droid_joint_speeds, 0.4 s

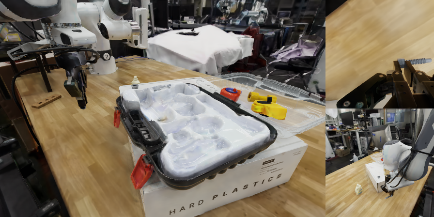R joints 13 8 3 -154 -2 161 57, 388 114 96, -2 -1 -100, 65 76 -2, 10. Camera 196 -368 330, 67 55 -50, 64 -77 0

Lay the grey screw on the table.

[0.04, 0.22, 0.06, 0.03, -0.13, 0.19, -0.16, 1.00]
